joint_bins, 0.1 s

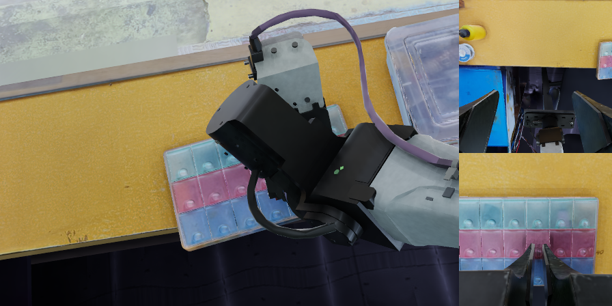R joints 48 86 45 -14 26 33, 268 -40 59, 67 8 -74, 12 -99 0, 9. L joints 12 86 111 -86 4 11, 280 303 316, 49 3 -87, 1 -100 -3, 87. Camera 3 -7 712, 39 5 -92, -13 -99 -10

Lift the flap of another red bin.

123 135 141 115 121 126 9 128 128 128 128 128 128 255
